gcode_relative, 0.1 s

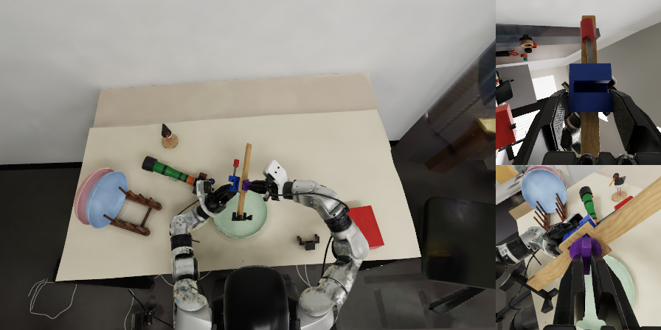R 340 -8 217, 30 85 -44, 84 -45 -30, 7. L 352 50 185, 40 -74 54, -20 50 84, 41. Camera 29 24 1023, 43 -3 -90, -3 -100 1

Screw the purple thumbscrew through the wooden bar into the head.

T1 G91 G1 X0.2 Y-0.5 Z0.0 A0.0 B0.0 C0.0 S0.0
T2 G91 G1 X0.0 Y0.0 Z0.0 A0.0 B0.0 C0.0 S0.0
